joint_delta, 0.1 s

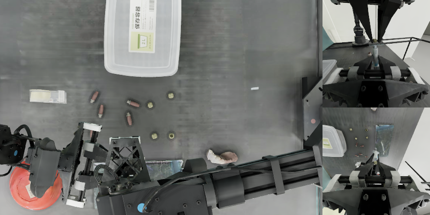R joints 11 29 -32 0 93 -171, -97 19 205, 0 -1 -100, -100 -3 0, 10. L joints -12 20 53 1 -73 0, -97 23 136, -21 -98 -1, -98 22 0, 15. Camera 16 12 859, 1 -8 -100, 0 -100 8

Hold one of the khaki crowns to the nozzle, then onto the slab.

R509476524501495500490 L500500500500500500485
